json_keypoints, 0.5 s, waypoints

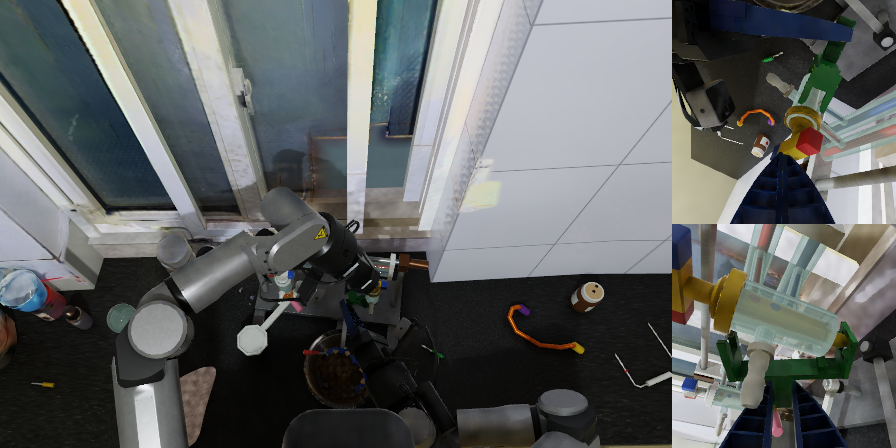R 411 -31 206, 90 42 -11, 8 -41 -91, 14. L 428 -92 310, -5 -50 -86, 84 45 -31, 0. Camera 45 -24 1316, 45 1 -89, -1 -100 -2
{"right": {"points": [303.0, -81.2, 218.9, 409.7, -23.9, 221.4, 412.5, -37.6, 190.8]}, "left": {"points": [434.6, -31.8, 413.4, 436.7, -87.2, 306.5, 420.0, -96.3, 312.7]}}

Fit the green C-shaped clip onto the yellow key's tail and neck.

{"right": {"points": [303.0, -81.4, 230.4, 410.2, -26.7, 227.2, 411.9, -34.8, 209.0]}, "left": {"points": [435.2, -32.6, 413.4, 436.8, -87.6, 306.2, 420.1, -96.6, 312.5]}}
